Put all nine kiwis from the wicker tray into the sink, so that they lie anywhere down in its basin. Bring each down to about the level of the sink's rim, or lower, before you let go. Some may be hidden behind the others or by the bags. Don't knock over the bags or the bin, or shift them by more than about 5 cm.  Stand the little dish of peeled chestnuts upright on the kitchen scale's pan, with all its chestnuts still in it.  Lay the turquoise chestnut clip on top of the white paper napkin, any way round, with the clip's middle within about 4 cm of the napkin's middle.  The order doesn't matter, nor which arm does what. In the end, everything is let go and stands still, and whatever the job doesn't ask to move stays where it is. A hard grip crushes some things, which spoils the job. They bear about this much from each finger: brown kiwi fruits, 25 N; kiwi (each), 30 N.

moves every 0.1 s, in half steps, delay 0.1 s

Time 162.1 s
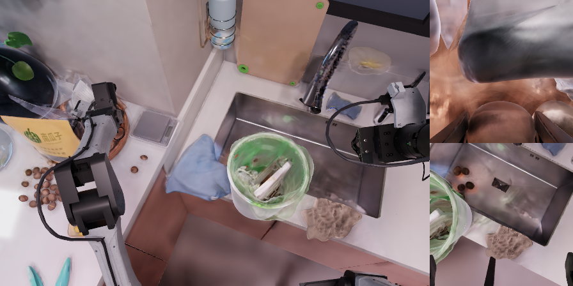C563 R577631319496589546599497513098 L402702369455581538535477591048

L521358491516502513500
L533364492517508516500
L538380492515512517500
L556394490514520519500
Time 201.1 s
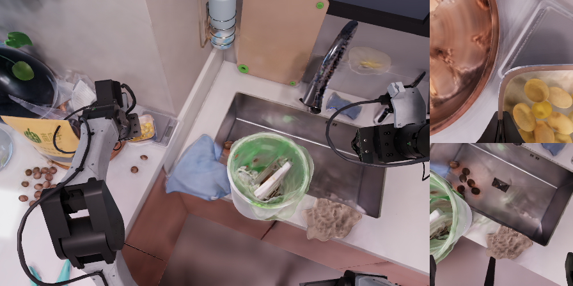C563 R577631319496589546599497513098 L426687356483591537597507525003

L497482540505480509498
L497482535505484509498
L499480530505486509498
L497480529506488507498
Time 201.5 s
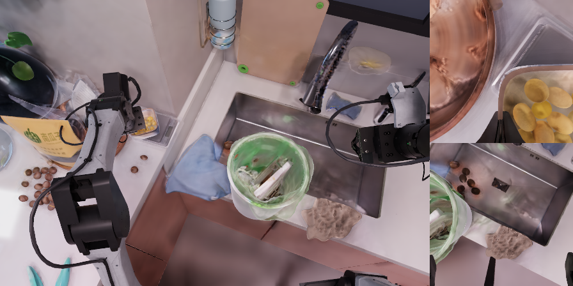C563 R577631319496589546599497513098 L427688361481592535595508531003

L498480527506488507498
L498480527506490507498
L500480528505490509498
L499478523505492509498
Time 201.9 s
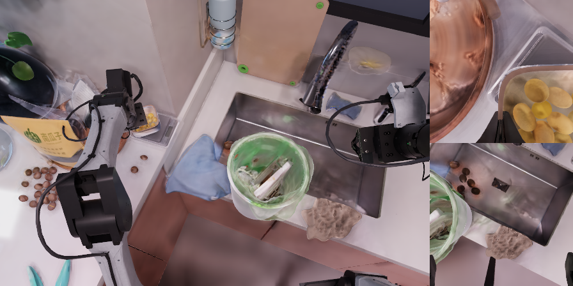C563 R577631319496589546599497513098 L427689363480592535593508535003

L499478519505492509498
L496478511505494509498
L494476510505494509498
L493476512506496507498
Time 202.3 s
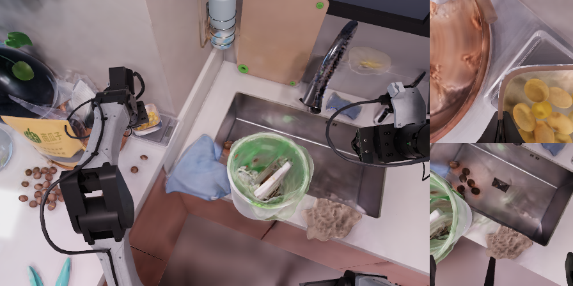C563 R577631319496589546599497513098 L428689365479592534593508536003

L495476513506496507498
L495478513506496507498
L497486507504498506498
L499496502
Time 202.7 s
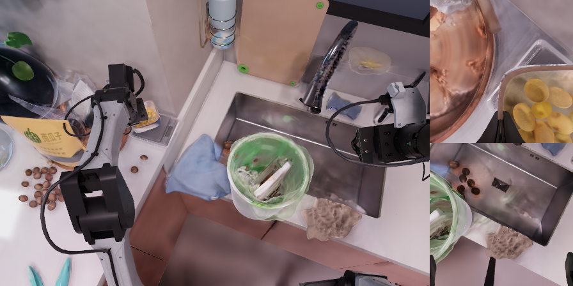C563 R577631319496589546599497513098 L427686366476590536592509538003

hold
hold
hold
hold
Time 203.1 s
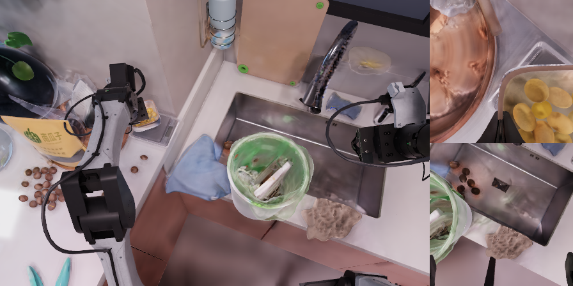C563 R577631319496589546599497513098 L427686366475590536592511538003

L502512501
L503522503
L506536502
L507548503
L507556503
L509556506
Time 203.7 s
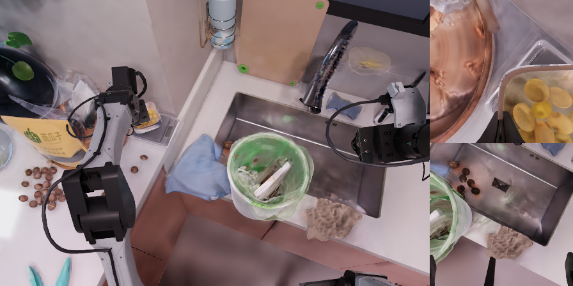C563 R577631319496589546599497513098 L427689366475590536592511538003

L507552505
L506546507
L504532506503500499516
L502520505503500499516
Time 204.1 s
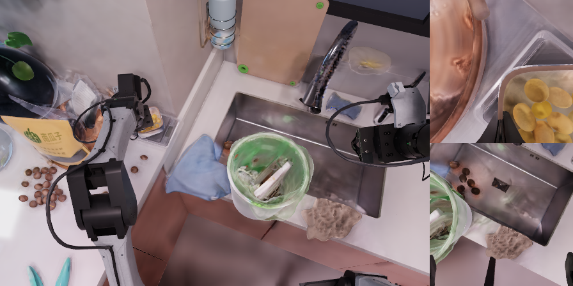C563 R577631319496589546599497513098 L428696367475590535592511538004

L501512503500500500512
L502514494
L504516491
L504516491
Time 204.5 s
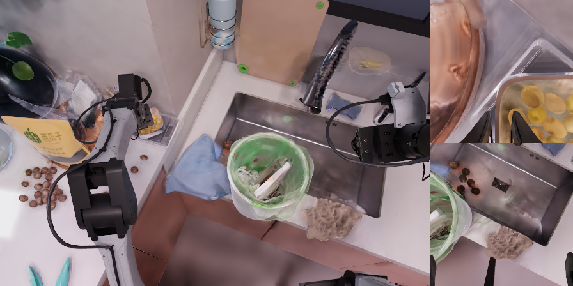C563 R577631319496589546599497513098 L428696368475589538592510538017

L504500491
L502482490
L500450489
L499416493
L490394470503498499500
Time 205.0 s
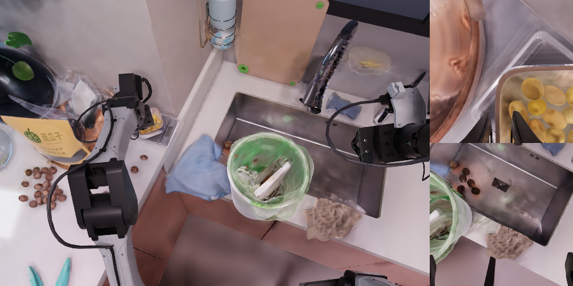C563 R577631319496589546599497513098 L429694367475590535592510538017

L483388439
L479400412501498498506
L475404406504498500506
L472420409507498499500
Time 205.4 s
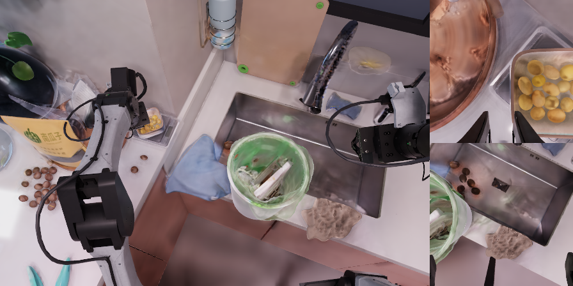C563 R577631319496589546599497513098 L428683360475590535592511539021

L479444433
L481448441507502499500
L483446439508504497500
L479440423508504497500
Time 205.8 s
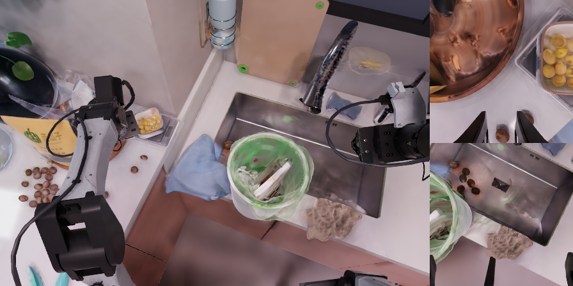C563 R577631319496589546599497513098 L424678348474590534591511541023

L482438443510504497500
L483438441511504500507
L484448433507504499507
L482454415505504498500
